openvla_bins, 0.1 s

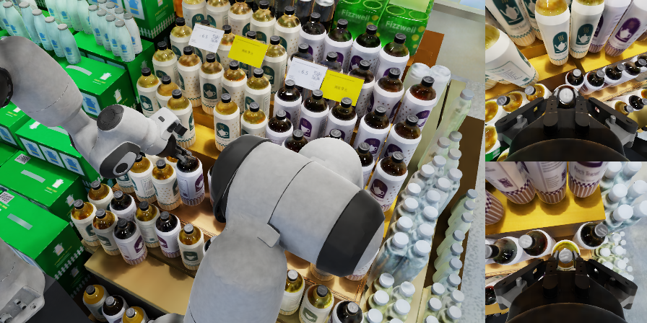R 258 206 1082, 19 42 89, 81 45 -38, 28. L -171 -18 1179, 41 26 87, 67 57 -48, 29. Camera 996, 1 -65 -76

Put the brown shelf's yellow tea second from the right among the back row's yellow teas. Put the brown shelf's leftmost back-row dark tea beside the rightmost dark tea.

125 121 115 128 128 128 1 128 128 128 128 128 128 1
